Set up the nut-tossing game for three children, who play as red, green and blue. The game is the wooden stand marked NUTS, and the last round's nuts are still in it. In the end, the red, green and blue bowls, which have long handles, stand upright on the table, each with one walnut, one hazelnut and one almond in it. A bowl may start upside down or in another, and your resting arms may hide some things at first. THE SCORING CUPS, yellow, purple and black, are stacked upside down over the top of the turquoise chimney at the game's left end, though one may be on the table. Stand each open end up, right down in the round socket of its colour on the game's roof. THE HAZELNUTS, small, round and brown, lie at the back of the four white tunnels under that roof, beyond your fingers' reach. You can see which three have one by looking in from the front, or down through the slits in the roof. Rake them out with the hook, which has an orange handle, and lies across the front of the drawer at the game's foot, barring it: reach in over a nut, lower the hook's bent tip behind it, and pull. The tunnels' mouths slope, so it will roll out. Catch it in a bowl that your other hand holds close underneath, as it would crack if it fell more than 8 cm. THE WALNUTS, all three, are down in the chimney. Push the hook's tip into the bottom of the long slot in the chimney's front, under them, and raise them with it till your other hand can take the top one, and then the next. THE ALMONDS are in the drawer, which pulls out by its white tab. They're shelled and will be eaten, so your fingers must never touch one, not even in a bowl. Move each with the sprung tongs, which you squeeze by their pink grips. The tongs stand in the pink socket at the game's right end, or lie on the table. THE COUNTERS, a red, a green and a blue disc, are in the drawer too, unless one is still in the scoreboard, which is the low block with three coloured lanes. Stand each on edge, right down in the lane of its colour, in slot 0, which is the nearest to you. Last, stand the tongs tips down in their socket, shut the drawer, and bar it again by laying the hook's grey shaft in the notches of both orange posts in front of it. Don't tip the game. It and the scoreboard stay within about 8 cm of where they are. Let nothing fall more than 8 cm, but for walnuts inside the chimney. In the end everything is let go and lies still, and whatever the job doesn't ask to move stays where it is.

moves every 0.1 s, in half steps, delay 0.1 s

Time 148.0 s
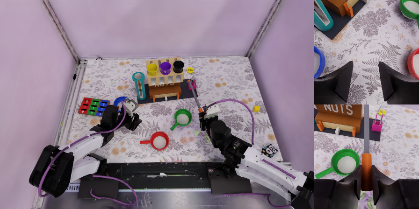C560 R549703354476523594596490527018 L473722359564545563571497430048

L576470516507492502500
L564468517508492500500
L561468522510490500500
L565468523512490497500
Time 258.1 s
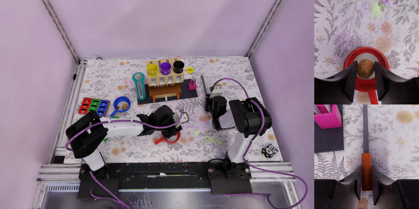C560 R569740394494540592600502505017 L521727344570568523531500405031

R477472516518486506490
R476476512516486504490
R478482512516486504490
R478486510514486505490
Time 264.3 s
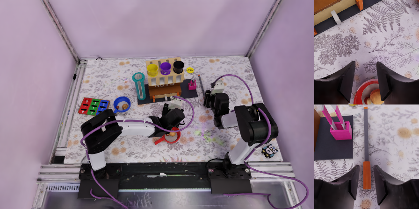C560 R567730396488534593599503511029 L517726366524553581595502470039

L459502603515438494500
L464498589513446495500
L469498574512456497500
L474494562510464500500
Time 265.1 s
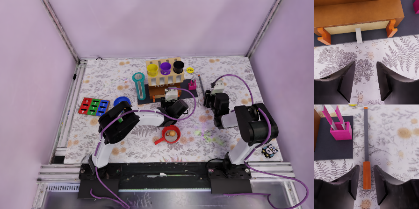C560 R567730396488534593599503511029 L512733383498549587600499502039

L484486537507482502500
L481486533507482502500
L481486533507482502500
L481486533507482504500
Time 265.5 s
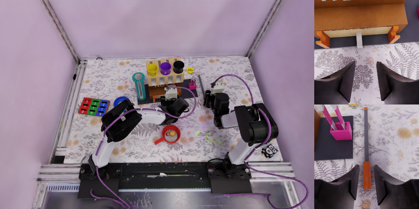C560 R567730396488534593599503511029 L512733385496548588600498506039

L482486527505486505500
L481484523505488505500
L482482519503488505500
L481480517505490505500
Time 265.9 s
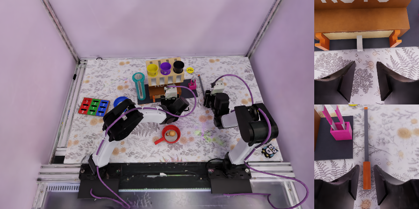C560 R567730396488534593599503511029 L512734387494547588600497508039

L483480516505490505500
L481482517505490505500
L485482514503490505500
L490486511503494503500
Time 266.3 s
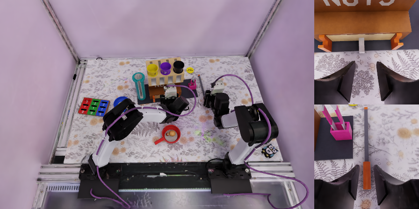C560 R567730396488534593599503511029 L511733388492546588599498511039

L493494504
L495504497
L497504497
L499504496
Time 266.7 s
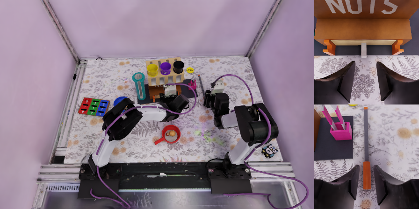C560 R567730396488534593599503511029 L510731389489545589599499513039

L499504496
L500504498
L500504498
L500504498
L500504498
L500504498
L500504498
L498514511
L500522525499502502500
L496530534
L497532540
L505520536500502498500
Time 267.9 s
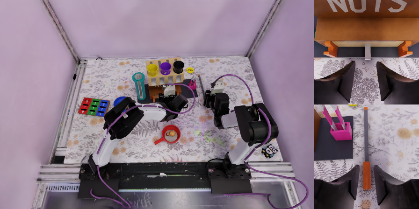C560 R567730396488534593599503511029 L507736392485546588599503515039

L512508534
L521496526502502493500
L526488520504504493500
L525488519504502491461
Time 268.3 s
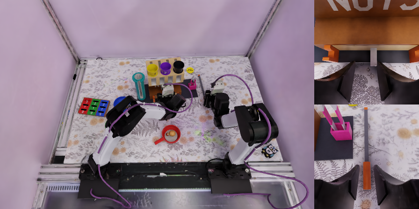C560 R567730396488534593599503511029 L505739394484547587599505515039

L523488519504502491461
L514488517505500495474
L497486513504496501490
L499486513504498501490
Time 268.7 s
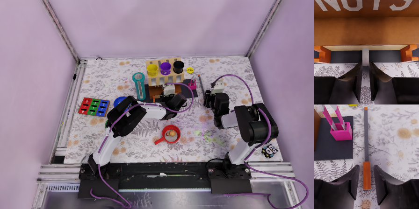C560 R567730396488534593599503511029 L509739394489547587599501513011

L499486513504496501490
L499488488504494499490
L497490462506490499490
L499490438506492499490
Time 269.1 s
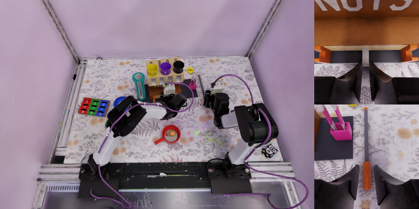C560 R567730396488534593599503511029 L509739394488548587599501513011

L502492415504492501490
L494492425502494501490
L497492422
L498492426
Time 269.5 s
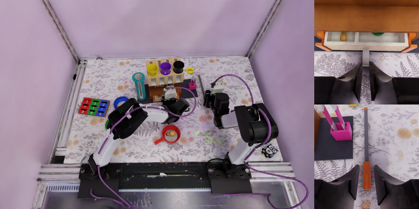C560 R567730396488534593599503511029 L510739387485546588599501516011

L502492423500502500490
L498492435
L498492441
L497492447
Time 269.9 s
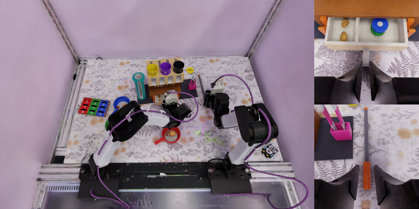C560 R567730396488534593599503511029 L511739382485545588599501517011

L499492447
L499492445
L498492451
L499490453
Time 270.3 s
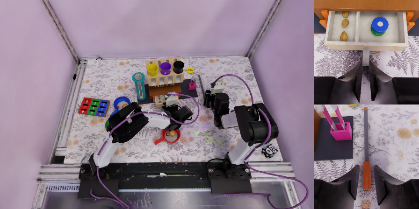C560 R567730396488534593599503511029 L511739379484545588599501517011

L501490454498504500490
L503490452498506500490
L503490454498506500490
L502490458498506500490
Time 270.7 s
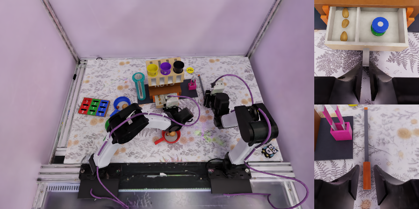C560 R567730396488534593599503511029 L511739377484545588598501517011

L503490462498506499490
L502490465498506499490
L502490465498506499490
L501490471
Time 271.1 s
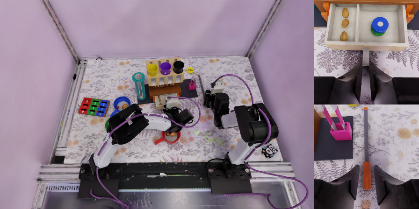C560 R567730396488534593599503511029 L512739374485545588599501516011

L498490484
L497490497
L499490502
L499492502
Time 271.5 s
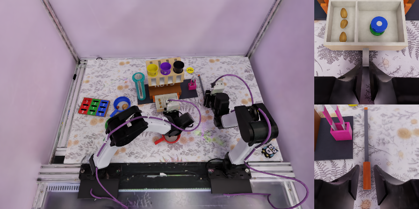C560 R567730396488534593599503511029 L512739371487546588599501514011

L499490502
L499492504
L499492504
L499492504
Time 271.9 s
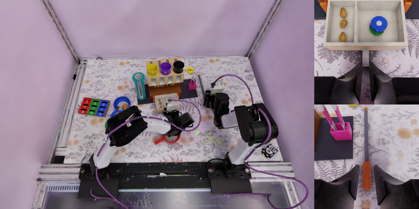C560 R567730396488534593599503511029 L512739371487547587599501514011

L499492506
L499492506
L499492506
L499492504502500501524
L499492504502500501524
L499492504502498500522
L502518500
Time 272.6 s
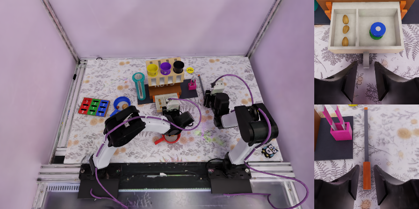C560 R567730396488534593599503511029 L512734372487544589599501514033

L501542496494500501500
L501544496492500502500
L503540495492500502500
L497510486491500504509
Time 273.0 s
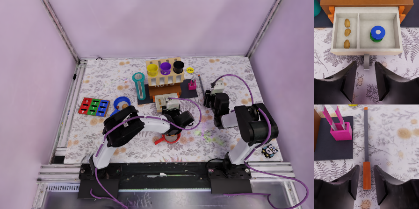C560 R567730396488534593599503511029 L511736372486544589599503514034

L493472479492502508509
L509424502496504501507
L529386526502506491500
L541386552506506484500
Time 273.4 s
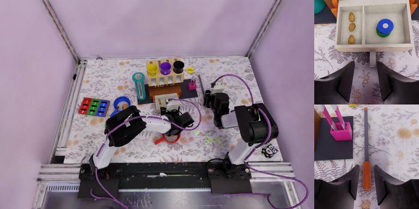C560 R567730396488534593599503511029 L510735371483546587599508515042

L536408563509506485500
L525444560506506490500
L521468544503506495500
L527486533503508495500
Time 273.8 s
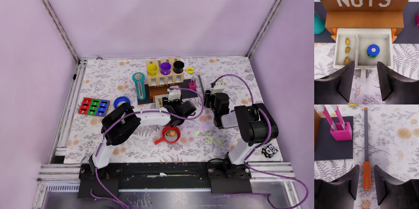C560 R567730396488534593599503511029 L513724381485543589599502516042

L527500526501506496500
L521514520499506496500
L519516518499506496500
L519510518501506494500
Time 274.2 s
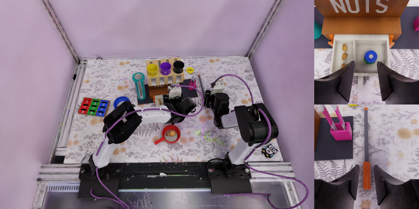C560 R567730396488534593599503511029 L513726383485543589599503516042

L521504518501504494500
L520508516501504494500
L518508514501504496500
L519502512501504494500
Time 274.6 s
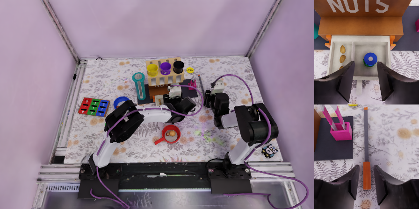C560 R567730396488534593599503511029 L514728385484543589599503516042

L519496510501506494500
L520492507501506494500
L520492505501506494500
L518492506501506494500
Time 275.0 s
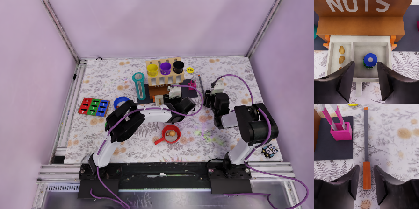C560 R567730396488534593599503511029 L514728386484543589599503516042

L518492506501506494500
L516492504501504496500
L511492503
L507494502
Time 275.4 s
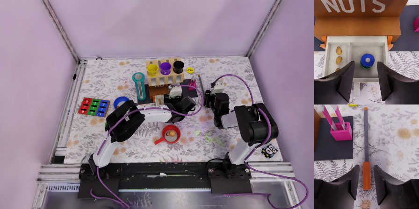C560 R567730396488534593599503511029 L516727386487543589599501514042

hold
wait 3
L499512506499498502500
L498520511
L498524515497496505500
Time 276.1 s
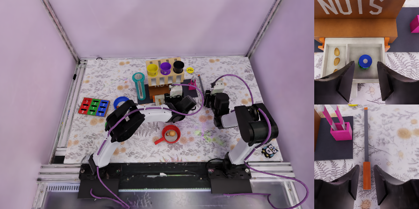C560 R567730396488534593599503511029 L517728387487543590599501514042

L493526514495496505500
L495520512497496505500
L494518508497498505500
L492516502497498505500
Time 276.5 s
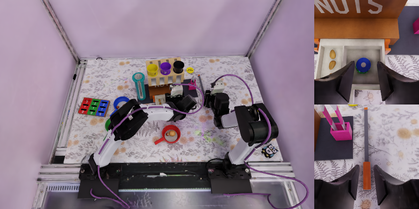C560 R567730396488534593599503511029 L517731389486543589599502515042

L492518500
L494518501
L494514501
L496510501
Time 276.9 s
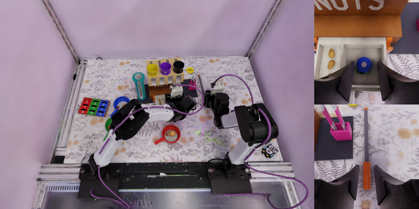C560 R567730396488534593599503511029 L516733389485544589599504515042

L496506501
L496506501
L496506501
L496506501
L498506500
L498506500
L498504500
L498504500
L500504498
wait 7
L500502498498500500460
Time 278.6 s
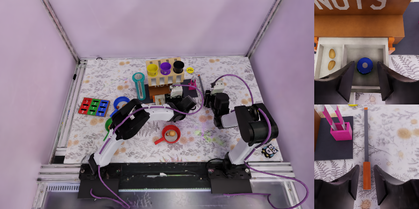C560 R567729396488534593599503511029 L516734390484544589599504516042

L500504498498500500460
L500500498500500500471
L500500498498502500472
L500500498498502500472
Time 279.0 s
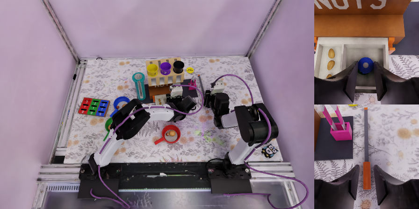C560 R567729396488534593599503511029 L516734390484544589599504516029

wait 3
L495482487495502503490
L490462476491502506490
L479440458483504504490
L472418443476508502490
L454408437473508500490
L442406438473508498490
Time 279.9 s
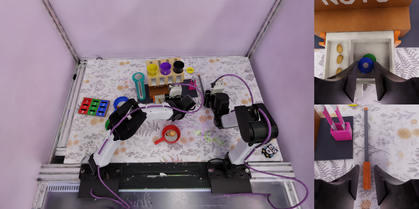C560 R567729396488534593599503511029 L513729384485553583599508512029

L429422437471510501490
L436452448474508504490
L422466457473506507490
L415468463473508509490
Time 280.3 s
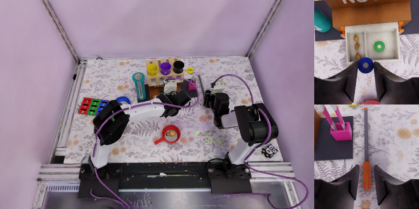C560 R567729396488534593599503511029 L506719377490564576599507507029

L402464462469510510490
L419458471477510506490
L420458476478510503490
L414468476476512502490
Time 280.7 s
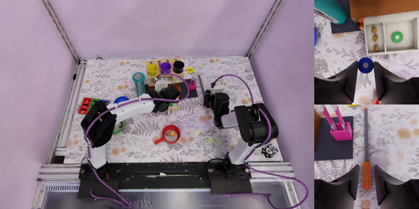C560 R567729396488534593599503511029 L495714374491573567599509503029

L401474475472512503490
L421476480478510503490
L424476484480512501490
L424484484478514501490
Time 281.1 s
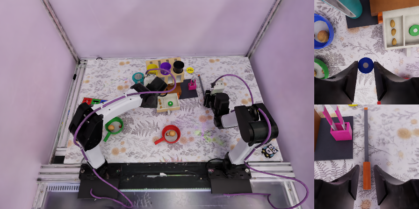C560 R567729396488534593599503511029 L483712373492581558600509501029

L406486486473514500490
L421486490482510500490
L425490489482512500490
L427496487479516499490
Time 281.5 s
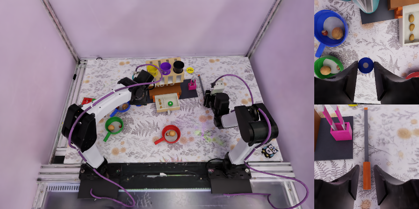C560 R567729396488534593599503511029 L471711373494587549600508498029

L411498491473516500490
L424496492480512501490
L427496495482512500490
L434496500484514500490
